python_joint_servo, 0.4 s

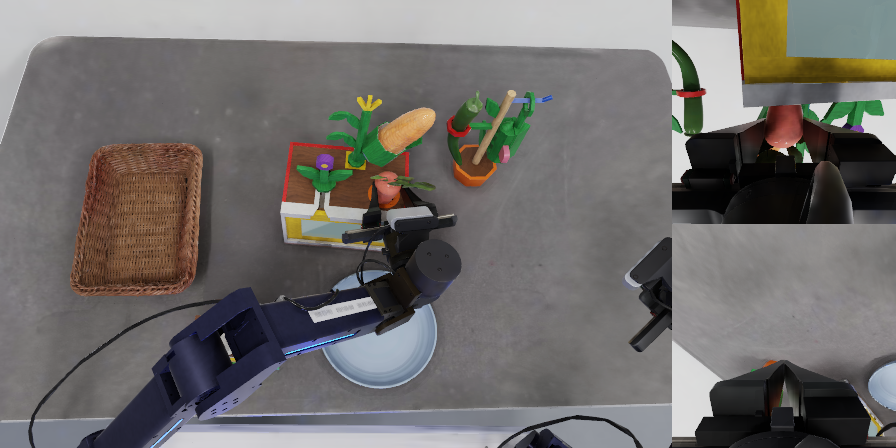R joints -40 68 78 -76 -18 -82, 225 -420 237, 47 0 -88, -64 69 -34, 0. L joints -62 132 92 31 -72 -11, 407 -99 161, 98 18 -10, -19 98 -2, 36. Camera 11 10 865, 43 -3 -90, 0 -100 4
right.servo_j([-0.705, 1.190, 1.358, -1.321, -0.320, -1.440])
right.gripper.move(0.000)
left.servo_j([-1.075, 2.303, 1.601, 0.533, -1.256, -0.184])
left.gripper.move(0.036)

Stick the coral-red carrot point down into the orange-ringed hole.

left.servo_j([-1.071, 2.320, 1.593, 0.547, -1.247, -0.183])
left.gripper.move(0.000)
